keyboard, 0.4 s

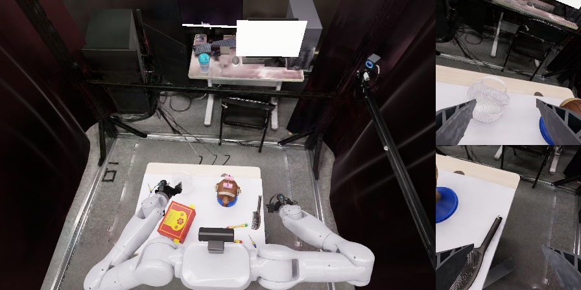R 308 1316 462, -11 81 58, 97 -3 23, 78. L -239 1207 528, 22 60 77, 96 -29 -5, 68. Camera 1518, -1 84 54, 100 1 0

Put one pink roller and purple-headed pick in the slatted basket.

L> d57 r40 w24 k8 q4 l11 x1
